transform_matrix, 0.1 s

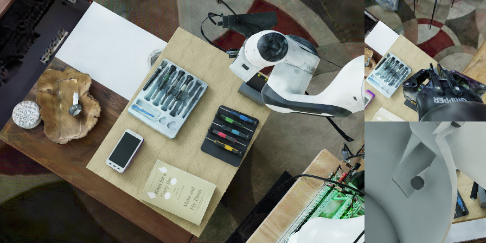R 534 -327 412, 26 -24 -93, -68 -73 0, 20. Camera 331 192 1643, 16 -17 -97, -74 -68 0
matrix: 0.685 -0.679 0.264 0.534 -0.634 -0.734 -0.243 -0.327 0.359 -0.001 -0.933 0.412; gripper: 0.020

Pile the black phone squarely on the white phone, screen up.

matrix: 0.623 -0.775 0.104 0.529 -0.766 -0.632 -0.121 -0.343 0.159 -0.004 -0.987 0.406; gripper: 0.019
